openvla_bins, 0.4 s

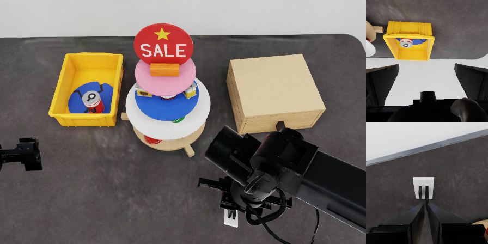R 102 169 579, -10 51 86, -97 -24 3, 4. L -334 47 559, -5 -25 97, -100 6 -3, 84. Camera 734, -1 -51 -86

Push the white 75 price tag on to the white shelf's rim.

133 107 120 117 100 147 0 164 130 128 144 151 149 243
